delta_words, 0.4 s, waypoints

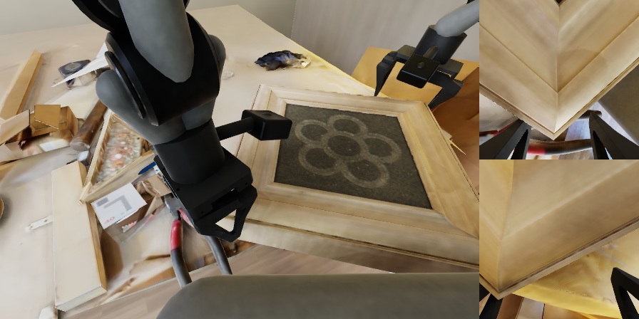R 331 271 425, -10 100 -1, -74 -7 67, 90. L -23 259 147, 21 97 -13, 54 -23 -81, 51. Base. Camera 303, 0 72 69, 100 0 0

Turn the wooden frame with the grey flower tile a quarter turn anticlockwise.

R right 1 up 5 tipleft 1 close 1 L left 5 up 8 near 3 tipnear 1 cw 1 close 1 B500500501
